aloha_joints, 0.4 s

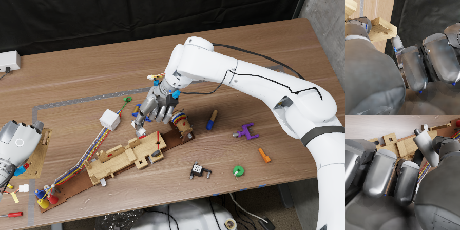R joints 29 -21 -75 -85 58 -79 27, 479 100 251, -66 54 -52, -42 31 85, 18, tips -59 -150 230, -57 -176 231, -30 -145 134, -9 -147 130, 10 -154 122. L joints 112 67 -53 -118 63 -20 8, 496 402 290, 64 28 -72, 75 -43 50, 35, tips -62 146 224, -63 194 226, -30 153 127, -9 155 123, 10 161 115. Camera 47 80 1131, 46 -9 -88, -19 -98 0
[1.960, 1.162, -0.929, -2.052, 1.095, -0.343, 0.140, 0.37, -0.062, 0.146, 0.224, -0.063, 0.194, 0.226, -0.030, 0.153, 0.127, -0.009, 0.155, 0.123, 0.010, 0.161, 0.115, 0.507, -0.373, -1.313, -1.490, 1.007, -1.384, 0.471, 0.19, -0.059, -0.150, 0.230, -0.057, -0.176, 0.231, -0.030, -0.145, 0.134, -0.009, -0.147, 0.130, 0.010, -0.154, 0.122]

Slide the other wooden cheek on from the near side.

[1.946, 1.157, -0.981, -2.130, 1.195, -0.444, 0.139, 0.01, -0.062, 0.146, 0.224, -0.063, 0.194, 0.226, -0.030, 0.153, 0.127, -0.009, 0.155, 0.123, 0.010, 0.161, 0.115, 0.398, -0.353, -1.323, -1.369, 1.199, -1.331, 0.279, 0.00, -0.059, -0.150, 0.230, -0.057, -0.176, 0.231, -0.030, -0.145, 0.134, -0.009, -0.147, 0.130, 0.010, -0.154, 0.122]
